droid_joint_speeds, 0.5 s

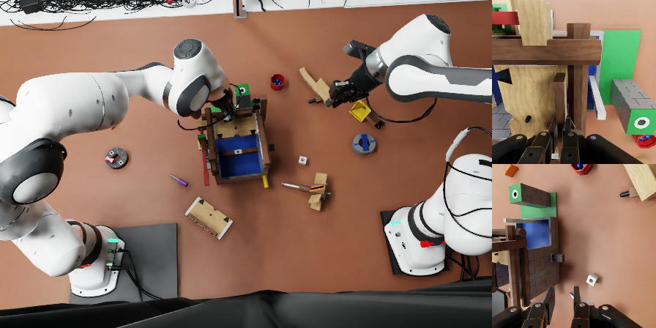R joints 68 -33 -41 -153 10 140 17, 352 -259 272, -4 50 -87, 7 -86 -50, 25. L joints -45 9 -6 -124 -17 145 -132, 380 46 192, 2 -27 -96, 100 7 0, 11. Camera -165 28 1171, 35 -1 -94, -6 -100 -1

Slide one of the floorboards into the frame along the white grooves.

[0.00, 0.00, 0.00, 0.00, 0.00, 0.00, 0.00, 0.72, 0.00, 0.00, 0.00, 0.00, -0.01, -0.01, 0.00, 0.72]
